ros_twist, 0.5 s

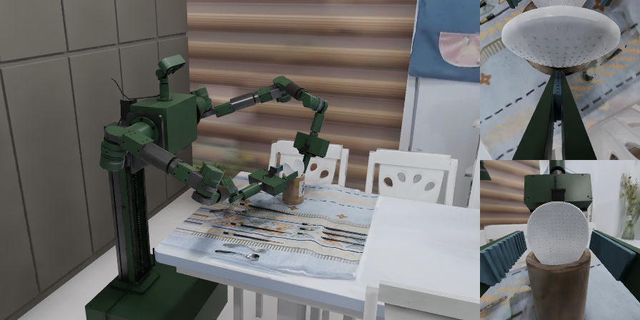R 513 87 143, 51 84 16, 86 -52 -1, 80. L 562 162 129, -18 -30 -94, -85 53 -1, 0. Camera 951 -1674 851, -33 88 -34, 94 35 0

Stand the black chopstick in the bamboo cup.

right_twist: {linear: {x: -0.046, y: -0.079, z: 0.045}, angular: {x: -0.08, y: 0.14, z: -0.02}}
right_gripper: {position: 0.080}
left_twist: {linear: {x: 0.000, y: 0.000, z: 0.000}, angular: {x: 0.00, y: 0.00, z: 0.00}}
left_gripper: {position: 0.000}
